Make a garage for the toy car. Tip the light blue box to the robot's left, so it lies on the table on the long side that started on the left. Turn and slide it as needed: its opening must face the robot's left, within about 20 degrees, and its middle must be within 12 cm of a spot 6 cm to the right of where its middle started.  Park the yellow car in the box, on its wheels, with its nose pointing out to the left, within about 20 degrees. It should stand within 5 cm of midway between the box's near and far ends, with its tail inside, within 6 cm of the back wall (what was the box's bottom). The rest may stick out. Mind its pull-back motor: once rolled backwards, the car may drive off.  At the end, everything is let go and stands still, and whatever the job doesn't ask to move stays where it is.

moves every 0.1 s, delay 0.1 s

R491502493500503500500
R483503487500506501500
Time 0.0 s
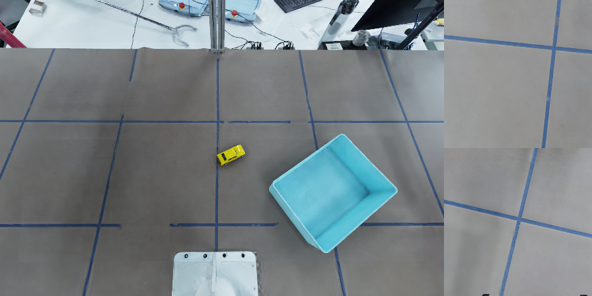C569 R702614322506600504597493523087 L279613308496600499600504508088

R466506474500512501495
R453508464500517502495
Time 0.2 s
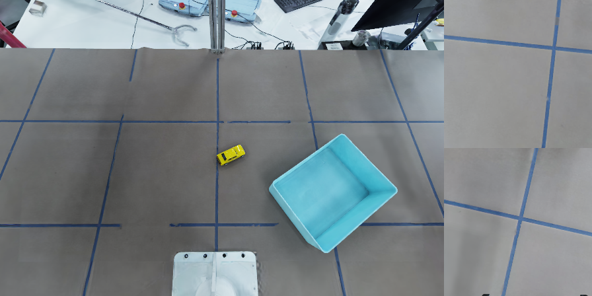C569 R700615320506600504598493520087 L279613308496600499600504508088

R439511453501522503491
R429512445501526503491
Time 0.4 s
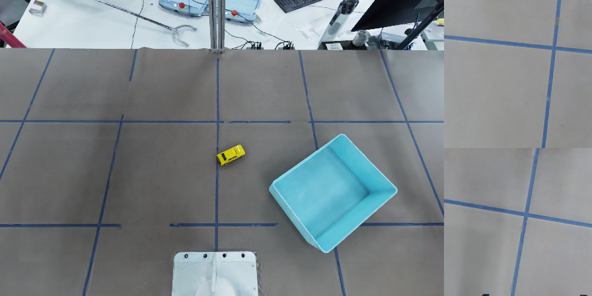C569 R694616316505600504599494513084 L279613308496600499600504508088

R422513440501528503490
R418514437501530503491
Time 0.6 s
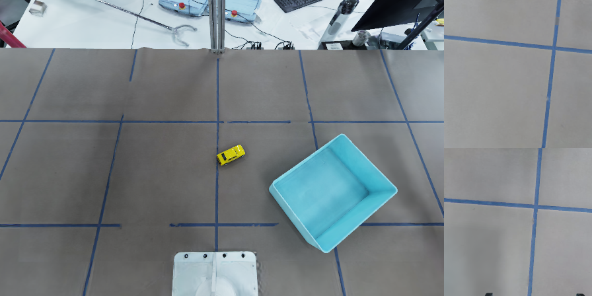C569 R685618309505600504600495502080 L279613308496600499600504508088

R416514436500531503490
R416514435500531504491
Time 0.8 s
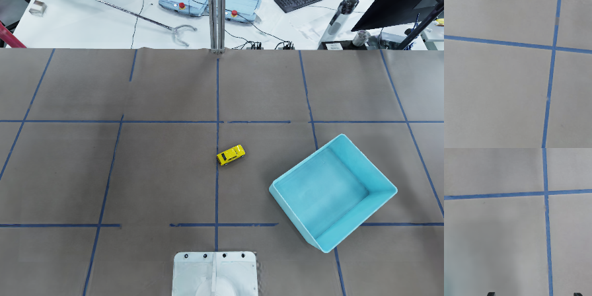C569 R675620301504600503599497489076 L279613308496600499600504508088

R415514435500531504490
R415514434501531504492
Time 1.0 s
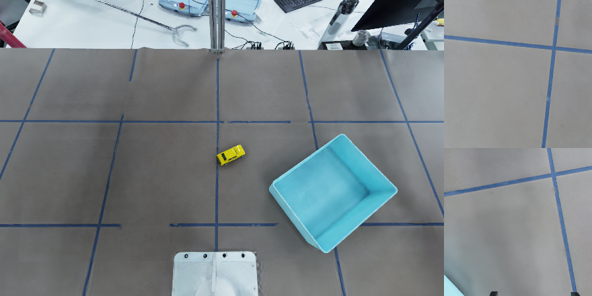C569 R665622294503600503597498476071 L279613308496600499600504508088

R415514434501531504490
R415513434501531504492
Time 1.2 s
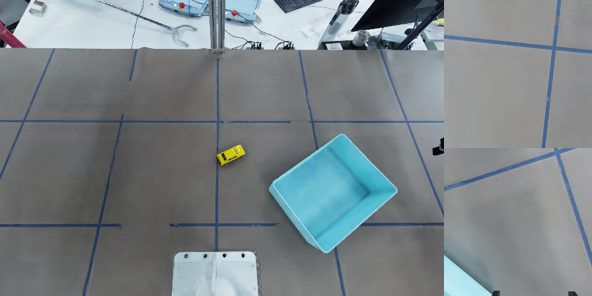C569 R655624286502600503593499464067 L279613308496600499600504508088

R415513434501531504490
R415513434501531504492
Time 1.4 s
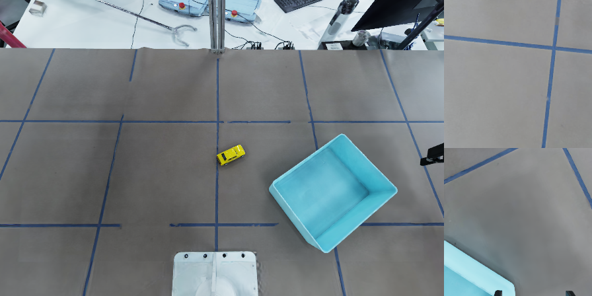C569 R645625278501600503588501452062 L279613308496600499600504508088

R417513436501530504491
R419513437500530504492
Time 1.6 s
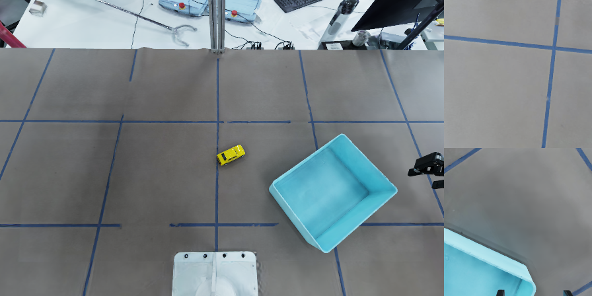C569 R634627271500600504581502442059 L279613308496600499600504508088

R426511442500527503492
R432510447500525503493
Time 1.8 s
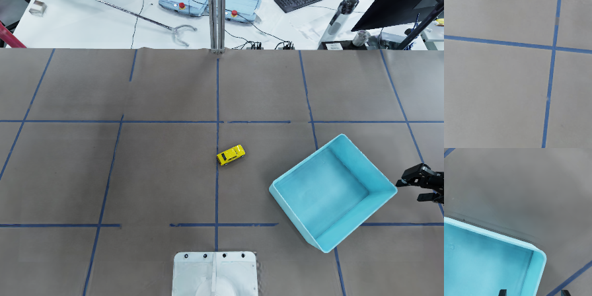C569 R625629263499600504573503432055 L279613308496600499600504508088

R442508455500521503494
R450507462501518503495
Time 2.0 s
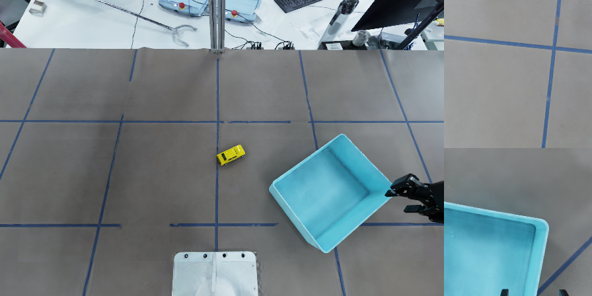C569 R617630257498600504566504425052 L279613308496600499600504508088

R461506470501514502500
R470504477500511502500
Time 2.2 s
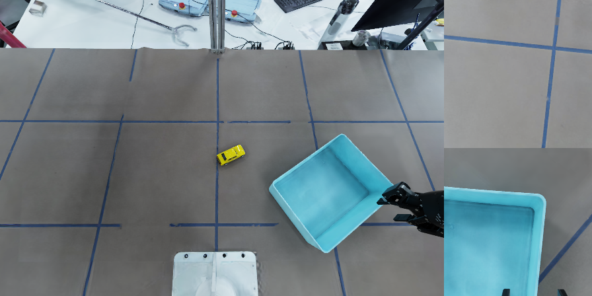C569 R611631253498600504561505421049 L279613308496600499600504508088

R481503485500507501500
R488501491500504501500
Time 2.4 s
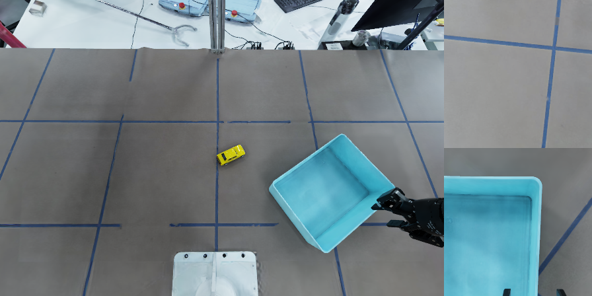C569 R608632250497600504557505418049 L279613308496600499600504508088

R494500495
R497500498
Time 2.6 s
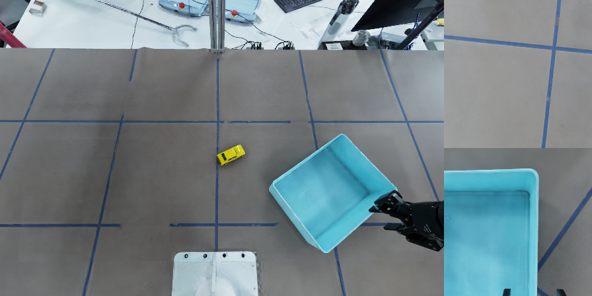C569 R607632249497600504556505417049 L279613308496600499600504508088

R498499499
hold
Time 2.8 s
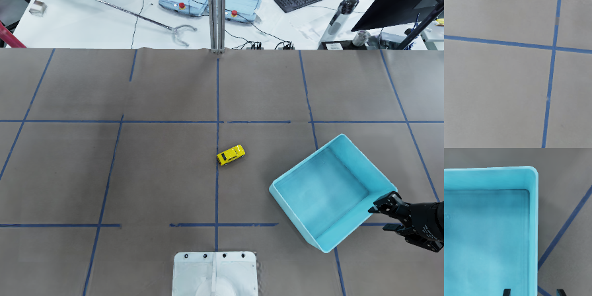C569 R607632249497600505556506417049 L279613308496600499600504508088

hold
hold
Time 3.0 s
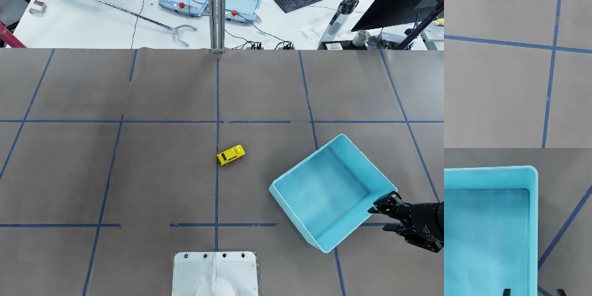C569 R606632249497600505556506417049 L279613308496600499600504508088

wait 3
R501509499
R502517497
R503532496
R503543495500501500500
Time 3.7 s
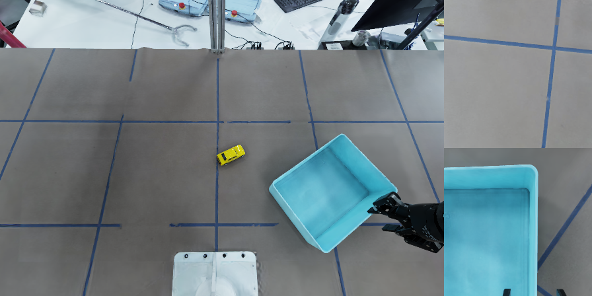C569 R607634249497600505556506417049 L279613308496600499600504508088

R501548496500501500491
R500550498500501500491
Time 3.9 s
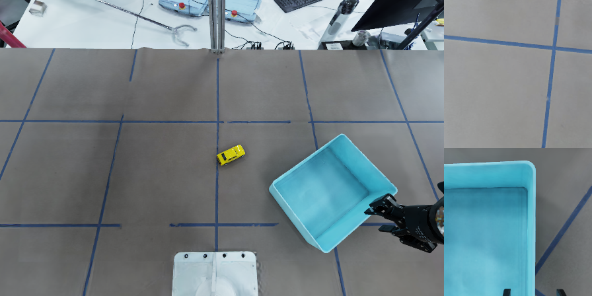C569 R607639248497600505555506417049 L279613308496600499600504508088

R499545499500501500483
R498541500500500500483
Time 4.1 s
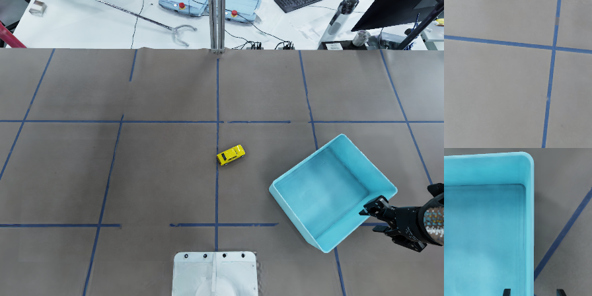C569 R607645248497600505555506417043 L279613308496600499600504508088

R498532501500500500486
R498525501500500500489
